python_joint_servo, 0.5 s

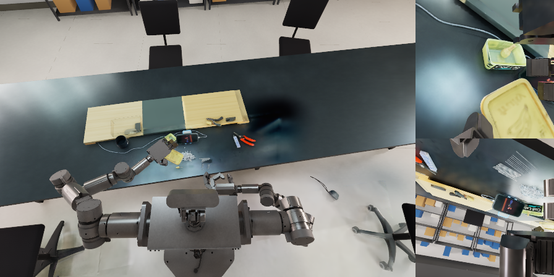R joints -108 62 -147 141 34 -43 58, 302 -132 115, 94 4 -34, -4 -97 -23, 97, tips -59 -39 149, -89 -149 147, -65 -169 144, -6 -90 64. L joints -134 -43 -19 116 26 -21 119, 447 191 124, 10 5 -99, 94 -34 8, 65, tips -57 73 135, -75 157 130, -41 158 128, -11 105 33. Camera -94 -28 1317, 47 -3 -88, -2 -100 2
right.servo_j([-1.889, 1.079, -2.571, 2.454, 0.600, -0.742, 1.011])
right.gripper.move(0.097)
right.move_thumb(-0.059, -0.039, 0.149)
right.move_index(-0.089, -0.149, 0.147)
right.move_middle(-0.065, -0.169, 0.144)
right.move_ring(-0.006, -0.090, 0.064)
left.servo_j([-2.340, -0.757, -0.329, 2.018, 0.448, -0.360, 2.070])
left.gripper.move(0.065)
left.move_thumb(-0.057, 0.073, 0.135)
left.move_index(-0.075, 0.157, 0.130)
left.move_middle(-0.041, 0.158, 0.128)
left.move_ring(-0.011, 0.105, 0.033)

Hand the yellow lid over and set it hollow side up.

right.servo_j([-1.888, 1.081, -2.572, 2.458, 0.598, -0.742, 1.013])
right.gripper.move(0.101)
right.move_thumb(-0.059, -0.040, 0.149)
right.move_index(-0.088, -0.149, 0.147)
right.move_middle(-0.064, -0.168, 0.144)
left.servo_j([-2.452, -0.794, -0.309, 1.800, 0.571, 0.119, 1.890])
left.gripper.move(0.063)
left.move_thumb(-0.057, 0.073, 0.136)
left.move_ring(-0.011, 0.105, 0.032)
